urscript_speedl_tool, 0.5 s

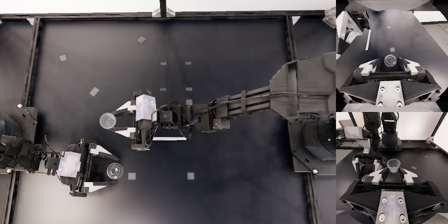R -163 704 170, -96 27 0, -1 0 100, 32. L -170 774 45, 86 50 -9, -11 0 -99, 60. Camera 787, -2 96 27, 100 2 0

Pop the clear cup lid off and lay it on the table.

speedl(in_tool([0.000, 0.000, 0.000, 0.00, 0.00, 0.00]), a=5) # right
rq_move(142) # right
speedl(in_tool([0.002, 0.001, 0.002, 0.00, 0.00, 0.00]), a=5) # left
rq_move(1) # left
